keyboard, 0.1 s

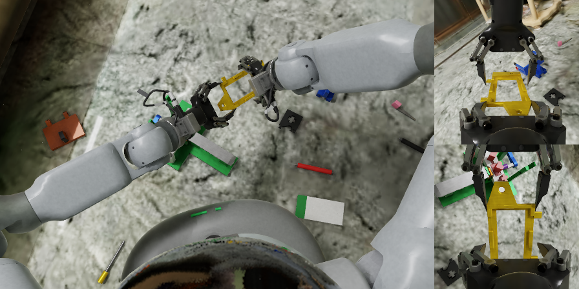R 80 978 409, -28 92 26, -48 -37 80, 89. L 27 962 368, 58 55 60, 47 37 -80, 76. Camera 1261, 0 97 24, 100 0 0

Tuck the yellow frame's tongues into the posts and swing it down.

R> d2 r7 s1 L> a1 f1 x41
